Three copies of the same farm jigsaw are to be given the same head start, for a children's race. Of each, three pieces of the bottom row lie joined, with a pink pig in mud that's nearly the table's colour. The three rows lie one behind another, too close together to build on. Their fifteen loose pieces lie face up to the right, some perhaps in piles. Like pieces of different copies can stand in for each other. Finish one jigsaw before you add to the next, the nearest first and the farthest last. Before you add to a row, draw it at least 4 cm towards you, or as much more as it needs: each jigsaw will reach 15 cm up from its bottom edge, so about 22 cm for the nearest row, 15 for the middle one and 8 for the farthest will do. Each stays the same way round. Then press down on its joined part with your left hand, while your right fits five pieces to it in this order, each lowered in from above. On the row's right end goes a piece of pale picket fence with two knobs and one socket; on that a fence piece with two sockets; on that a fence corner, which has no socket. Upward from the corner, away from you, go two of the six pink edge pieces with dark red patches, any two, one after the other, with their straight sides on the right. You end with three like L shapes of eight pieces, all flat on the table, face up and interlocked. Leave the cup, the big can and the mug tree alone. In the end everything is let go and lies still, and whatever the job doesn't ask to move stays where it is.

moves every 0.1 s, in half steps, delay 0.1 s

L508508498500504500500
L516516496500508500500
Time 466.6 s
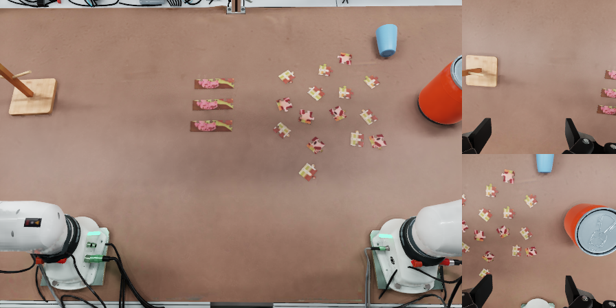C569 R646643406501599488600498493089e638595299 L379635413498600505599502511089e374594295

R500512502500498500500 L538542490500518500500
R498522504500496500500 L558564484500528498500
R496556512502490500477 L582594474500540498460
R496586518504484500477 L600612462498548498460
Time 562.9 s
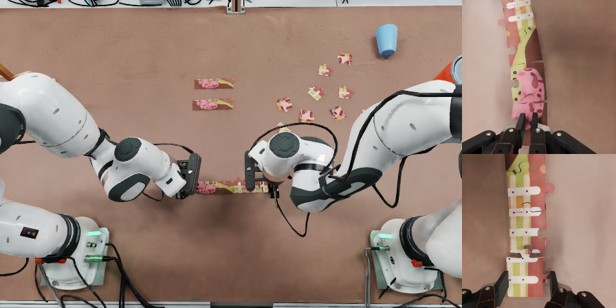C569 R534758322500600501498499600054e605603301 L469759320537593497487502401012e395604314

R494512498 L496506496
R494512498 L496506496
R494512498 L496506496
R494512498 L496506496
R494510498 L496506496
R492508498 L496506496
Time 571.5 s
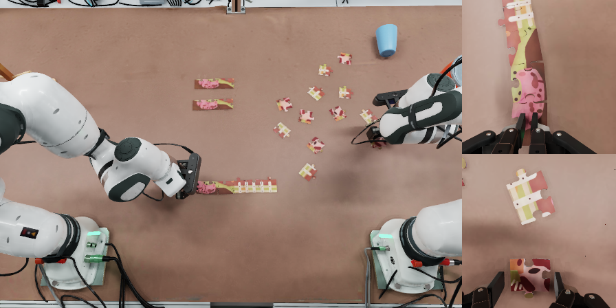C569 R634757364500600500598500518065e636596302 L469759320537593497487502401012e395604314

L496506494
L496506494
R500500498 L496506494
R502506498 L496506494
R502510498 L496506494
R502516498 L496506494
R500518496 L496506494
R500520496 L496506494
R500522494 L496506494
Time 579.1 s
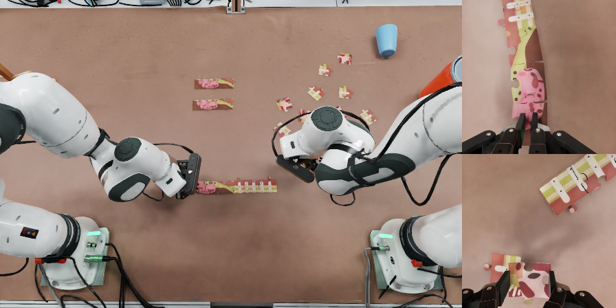C569 R555750337499600502414498550051e618596294 L469759320537593497487502401012e395604314

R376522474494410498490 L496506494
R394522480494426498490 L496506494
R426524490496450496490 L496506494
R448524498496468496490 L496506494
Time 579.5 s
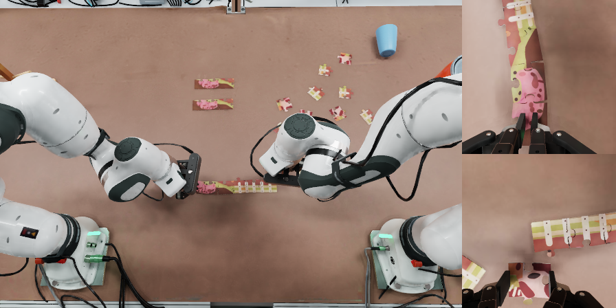C569 R540751332499600501400499508051e613599299 L469759320537593497487502401012e395604314

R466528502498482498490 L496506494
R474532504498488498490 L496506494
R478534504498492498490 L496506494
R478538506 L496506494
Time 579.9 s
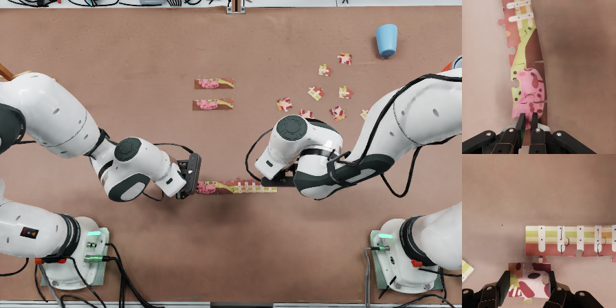C569 R537752331499600501400499499051e611601302 L469759320537593497487502401012e395604314

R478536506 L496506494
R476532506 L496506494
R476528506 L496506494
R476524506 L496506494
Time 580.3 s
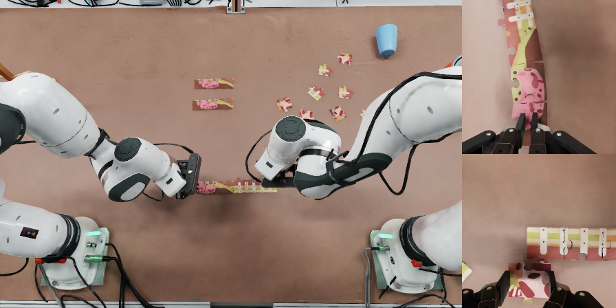C569 R537754331500600500400500497051e611602304 L469759320537593497487502401012e395604314

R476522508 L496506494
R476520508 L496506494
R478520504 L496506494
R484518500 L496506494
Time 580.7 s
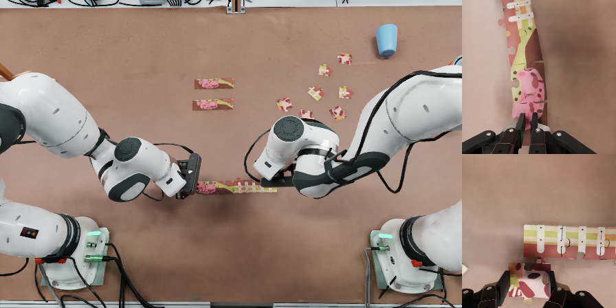C569 R536755332500600501400500496051e610603305 L469759320537593497487502401012e395604314

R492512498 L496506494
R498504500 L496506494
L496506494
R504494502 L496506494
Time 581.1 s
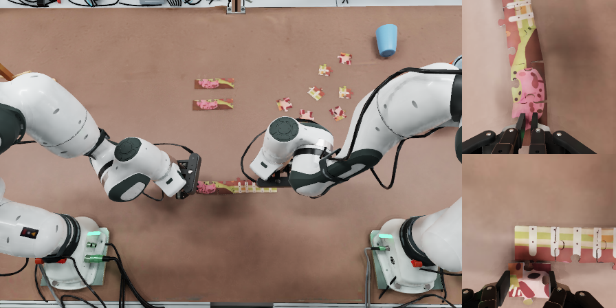C569 R534758332500600499400500497051e608605308 L469759320537593497487502401012e395604314

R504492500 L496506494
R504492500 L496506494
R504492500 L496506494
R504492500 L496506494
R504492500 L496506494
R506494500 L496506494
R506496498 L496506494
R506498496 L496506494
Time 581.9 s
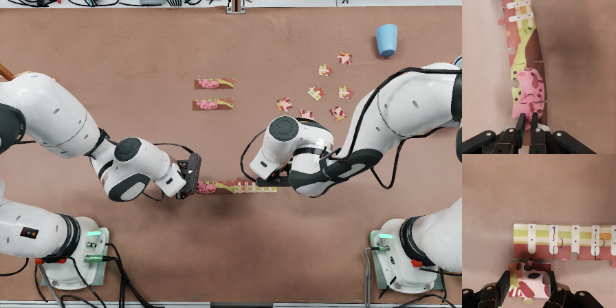C569 R533757333499600500400499497051e608605308 L469759320537593497487502401012e395604314

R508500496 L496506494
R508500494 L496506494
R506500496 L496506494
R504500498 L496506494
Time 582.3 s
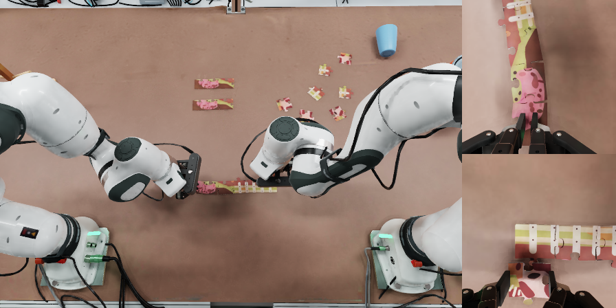C569 R534757332500600500400500497051e608604308 L469759320537593497487502401012e395604314

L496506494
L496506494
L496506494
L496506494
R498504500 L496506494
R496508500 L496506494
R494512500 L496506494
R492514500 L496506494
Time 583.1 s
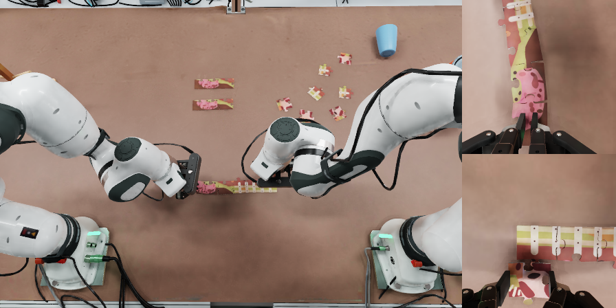C569 R534757332500600500400500497051e608604307 L469759320537593497487502401012e395604314

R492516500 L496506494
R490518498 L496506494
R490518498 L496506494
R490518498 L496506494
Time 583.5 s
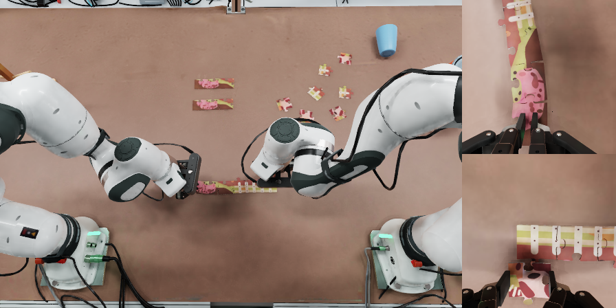C569 R534757332500600501400500497051e608604307 L469759320537593497487502401012e395604314

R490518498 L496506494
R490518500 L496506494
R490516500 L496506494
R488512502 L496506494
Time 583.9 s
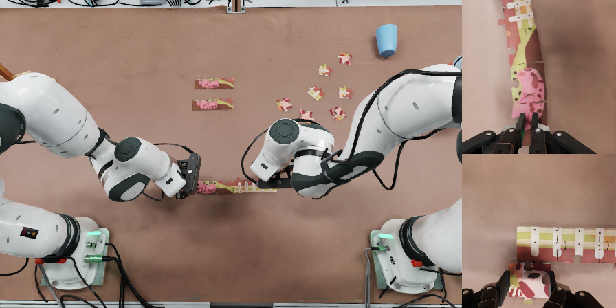C569 R535758332500600501400500497051e607605308 L469759320537593497487502401012e395604314

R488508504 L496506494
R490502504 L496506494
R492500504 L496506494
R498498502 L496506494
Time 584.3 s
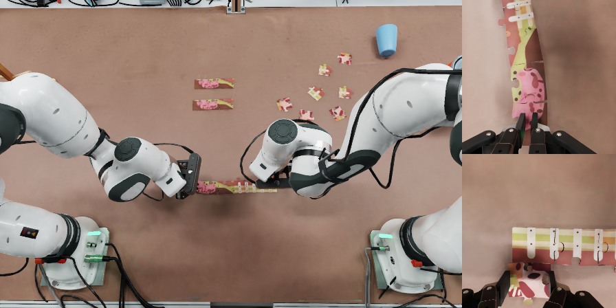C569 R533759332500600500400500497051e606606309 L469759320537593497487502401012e395604314

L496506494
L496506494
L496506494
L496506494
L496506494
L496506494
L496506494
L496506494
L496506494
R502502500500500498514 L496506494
